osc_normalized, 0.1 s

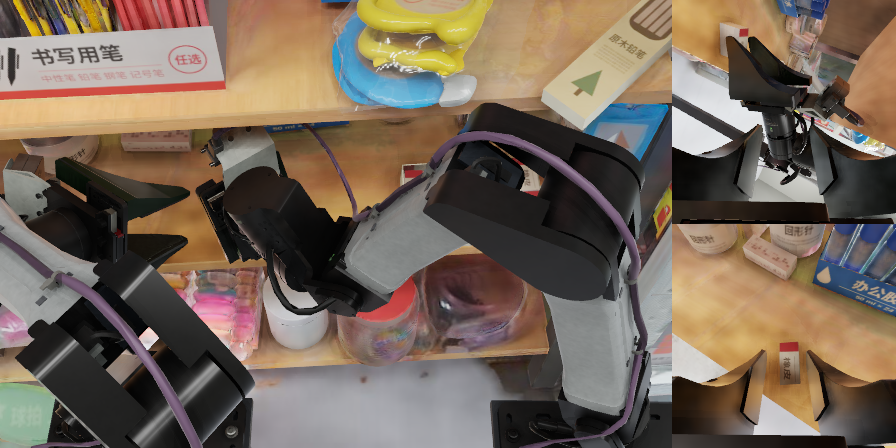R 254 152 44, 76 53 -38, 58 -82 0, 43. L 170 197 157, 69 -58 -44, 42 -17 89, 53. Camera -249 6 853, 51 4 -86, 2 -100 -3

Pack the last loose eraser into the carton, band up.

[-0.001, -0.014, 0.001, 0.000, -0.007, 0.031, 0.00, 0.000, 0.000, 0.000, 0.000, 0.000, 0.000, -0.23]
